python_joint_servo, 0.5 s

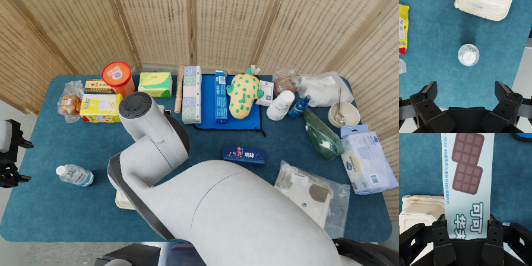R joints 35 20 10 -116 -4 135 -6, 426 170 137, -1 0 -100, 14 -99 -1, 46. L joints 30 -25 9 -148 3 123 62, 312 496 269, 2 -1 -100, -94 -33 -2, 85. Camera 242 10 845, 36 5 -93, 15 -99 0
right.servo_j([0.605, 0.353, 0.175, -2.020, -0.071, 2.358, -0.104])
right.gripper.move(0.046)
left.servo_j([0.523, -0.445, 0.150, -2.586, 0.055, 2.153, 1.075])
left.gripper.move(0.085)

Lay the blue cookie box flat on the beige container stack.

right.servo_j([0.806, 0.332, 0.241, -2.061, -0.114, 2.378, 0.251])
right.gripper.move(0.006)
left.servo_j([0.528, -0.428, 0.154, -2.580, 0.074, 2.152, 1.094])
